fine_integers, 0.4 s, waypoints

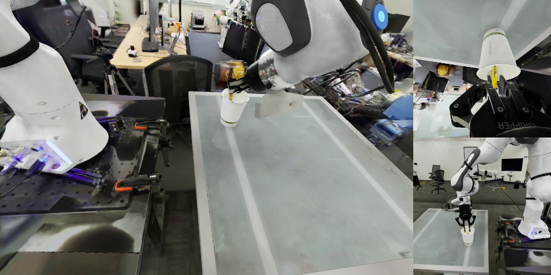R 440 141 121, -21 67 -72, -96 -30 0, 26. Camera 272 -320 390, 15 68 -72, 99 -10 11
43982,14090,12134,-20589,15173,8360,2642

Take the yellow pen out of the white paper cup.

43996,13456,17160,-22103,16301,6235,7043
